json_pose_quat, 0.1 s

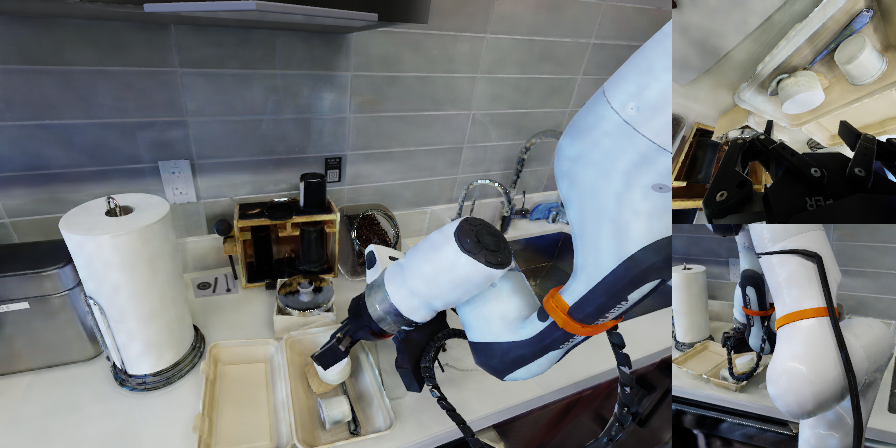R 581 255 97, 55 20 -81, -36 93 0, 88. Camera 246 501 550, 71 -53 -46, -58 -81 3
{"arm": {"position": [0.581, 0.255, 0.097], "rotation": [0.302, -0.172, 0.936, 0.054], "gripper": 0.088}}

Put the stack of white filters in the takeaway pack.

{"arm": {"position": [0.559, 0.245, 0.163], "rotation": [0.294, -0.163, 0.940, 0.053]}}
